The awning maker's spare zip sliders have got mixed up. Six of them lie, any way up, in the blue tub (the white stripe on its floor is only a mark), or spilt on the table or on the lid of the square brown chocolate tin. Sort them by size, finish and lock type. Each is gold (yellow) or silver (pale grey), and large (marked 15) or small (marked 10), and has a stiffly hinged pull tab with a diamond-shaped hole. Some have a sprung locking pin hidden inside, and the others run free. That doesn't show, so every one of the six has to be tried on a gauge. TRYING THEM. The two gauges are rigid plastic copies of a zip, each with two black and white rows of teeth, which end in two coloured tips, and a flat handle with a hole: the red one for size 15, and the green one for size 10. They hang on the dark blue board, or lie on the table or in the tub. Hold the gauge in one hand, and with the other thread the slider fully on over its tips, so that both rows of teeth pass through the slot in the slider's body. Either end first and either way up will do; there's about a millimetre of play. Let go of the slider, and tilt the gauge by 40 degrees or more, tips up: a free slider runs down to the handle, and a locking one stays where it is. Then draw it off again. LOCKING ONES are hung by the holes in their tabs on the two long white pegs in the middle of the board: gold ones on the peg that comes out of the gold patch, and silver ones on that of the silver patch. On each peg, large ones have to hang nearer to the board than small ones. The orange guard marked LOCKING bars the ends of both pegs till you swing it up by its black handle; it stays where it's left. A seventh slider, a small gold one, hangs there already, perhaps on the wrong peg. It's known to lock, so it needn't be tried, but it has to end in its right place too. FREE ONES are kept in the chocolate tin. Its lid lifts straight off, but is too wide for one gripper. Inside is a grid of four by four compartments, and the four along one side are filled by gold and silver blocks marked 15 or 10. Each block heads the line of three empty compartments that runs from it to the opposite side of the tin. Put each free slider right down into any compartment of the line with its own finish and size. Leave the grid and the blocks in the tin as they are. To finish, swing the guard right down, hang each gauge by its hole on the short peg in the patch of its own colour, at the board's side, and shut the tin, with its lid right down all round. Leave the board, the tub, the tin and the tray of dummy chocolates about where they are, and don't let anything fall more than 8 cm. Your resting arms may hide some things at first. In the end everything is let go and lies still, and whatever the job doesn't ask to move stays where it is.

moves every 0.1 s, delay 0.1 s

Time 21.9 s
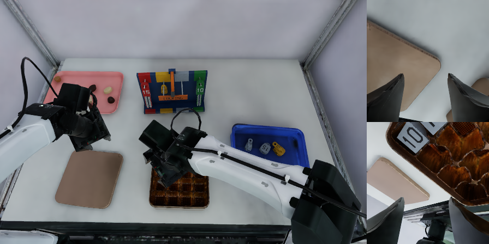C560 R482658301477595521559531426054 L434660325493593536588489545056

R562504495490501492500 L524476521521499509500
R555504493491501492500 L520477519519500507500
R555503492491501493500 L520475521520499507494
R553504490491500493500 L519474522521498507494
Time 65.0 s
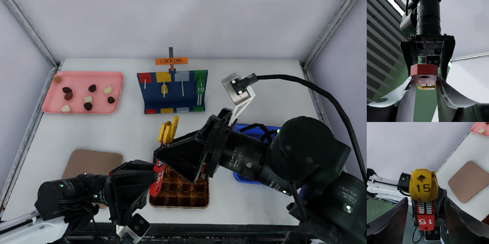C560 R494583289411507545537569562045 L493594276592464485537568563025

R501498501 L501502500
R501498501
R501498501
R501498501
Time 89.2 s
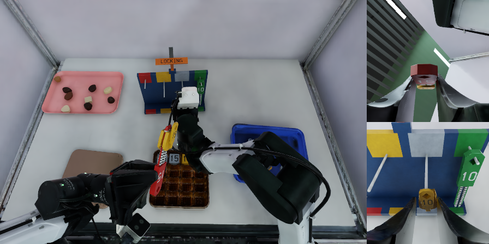C560 R502649361494502600600500506023 L493594276592464486536569563025

R499502501
R499502500
R499503500
R500503500
R500503500
R500503500
R500503500
R500503500
R500503500
R500503500
R500503500
R500503500
R500503500
R500502500
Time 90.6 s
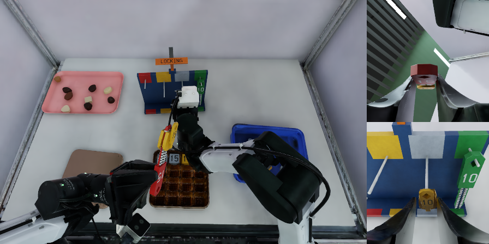C560 R502649361494502600600500506023 L493594276592464486536569563025

hold
hold
hold
hold
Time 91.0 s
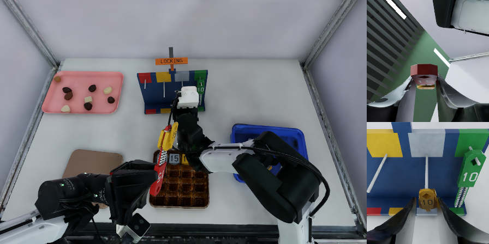C560 R502650361494502600600499506023 L493594276592464486536569563025

R500501502500501501490
R500502504
R500502504
R501502502
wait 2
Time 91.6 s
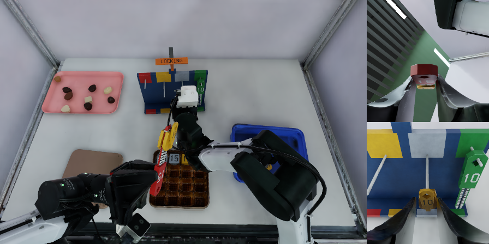C560 R502650362494502600600499506023 L493594276592464486536569563025

hold
R500500502500500503490
R500500503500500505490
R499500506500500506490
R499500508500500506490
R498501510500499505490
R498501510500499503490
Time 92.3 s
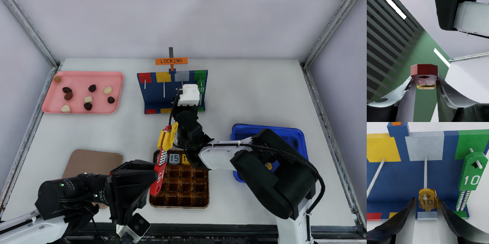C560 R502650364495502600600503505023 L493594276592464486536569563025

R498502508
R498502507
R497502507
R498502507
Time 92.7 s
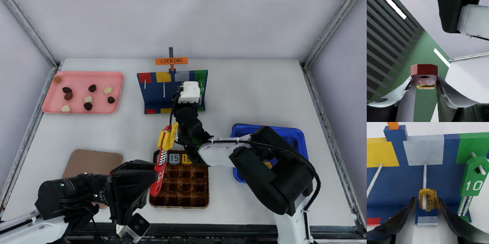C560 R502650367494502600600504505023 L493594276592464486536569563025

R498501505
R499501503
hold
hold
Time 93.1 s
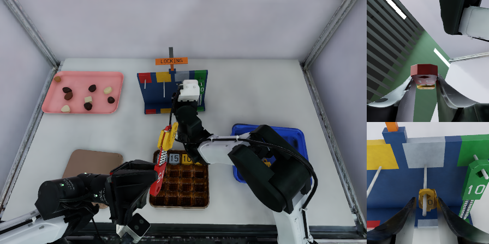C560 R501651368494502600600504506023 L493594276592464486536569563025

hold
hold
R499501500500500502515
R499501500500500501515
R500500500500500501514
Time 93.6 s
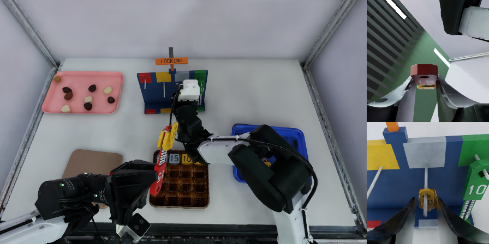C560 R501651368494502600600505506029 L493594276592464486536569563025

hold
hold
hold
hold
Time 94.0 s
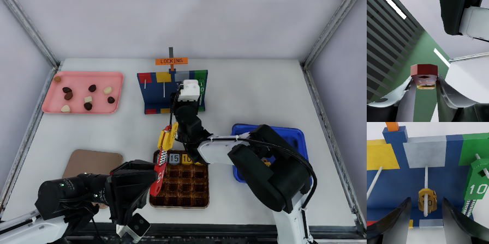C560 R501651368494502600600505506036 L493594276592464486536569563025

R501499491
R501498482
R502497469
R504495457
R502478451500496505500
R501461451500492510500
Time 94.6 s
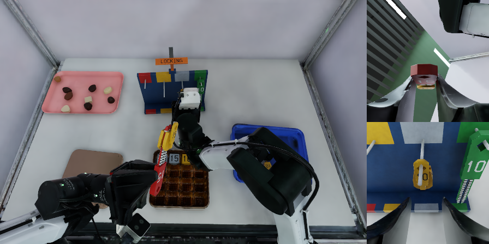C560 R502657361492507599600501507036 L493594276592464486536569563025

R504446450498488514500
R505444447495484515500
R502449441492480513500
R499456438489478511500
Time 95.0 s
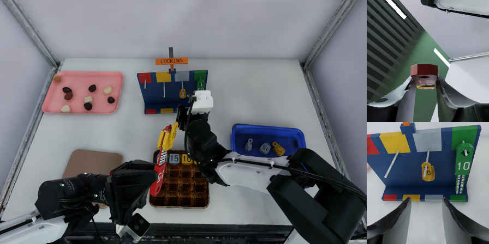C560 R505640349483505598598514516036 L493594276592464486536569563025

R498464437487477508505
R498471436486477506505
R499476436485476505505
R499480435484476504500
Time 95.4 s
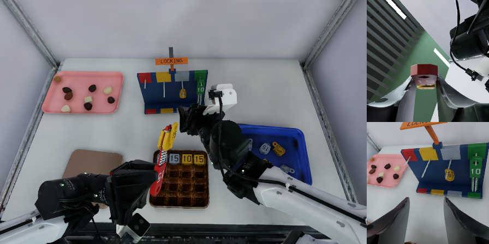C560 R506620333463505593589530534041 L493594276592464486536569563025

R499479436484476503500
R497474437484476504500
R495464438486476506500
R496460438487476507500
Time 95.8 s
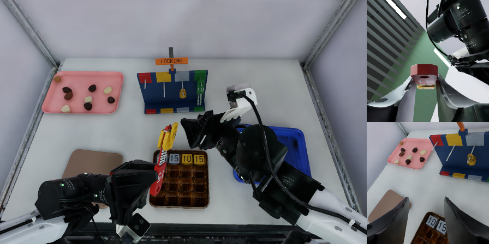C560 R507608317445511583579540547042 L493594276592464486536569563025

R496460438486475508500
R495462439486475507500
R493463442486475508500
R492465445486475508500
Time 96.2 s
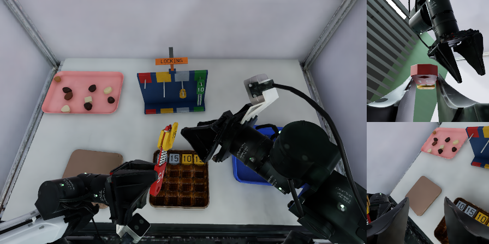C560 R507592302428511568563553557042 L493594276592464486536569563025

R488472454486475509500
R484477462487474509500
R486488474490481506500
R490497484493487503500
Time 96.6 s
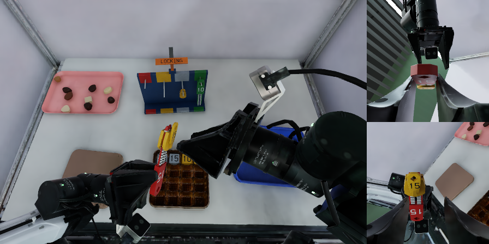C560 R503581291414510550543565563042 L493594276592464486536569563025

R495501489496493501500
R499499492499496501500
R500498495
R500498496
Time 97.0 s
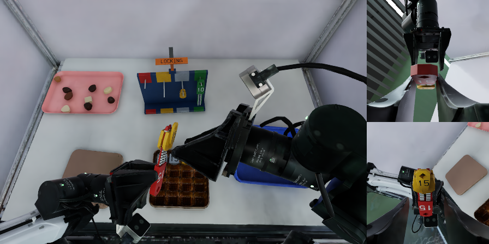C560 R501581288410511542538569562042 L493594276592464486536569563025

R501498497
R501498498
R501498498
R501498499
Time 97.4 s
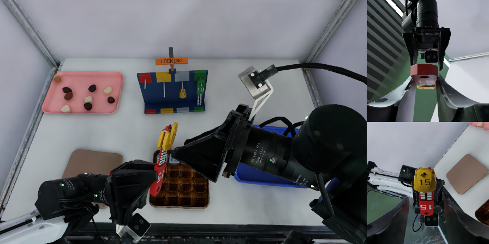C560 R501581288410511542537569562042 L493594276592464486536569563025

R501498499
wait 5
R494500502
R490500504
R488500506
R486500508
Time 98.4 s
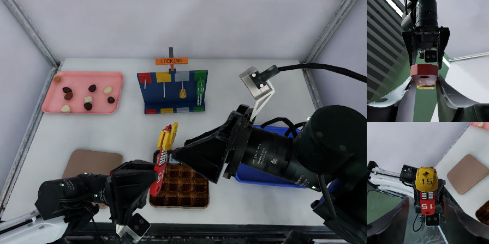C560 R501581287409511541536569563042 L493594276592464486536569563025

R487499509
R487497509
R488495509502502502500
R487494509502502502500
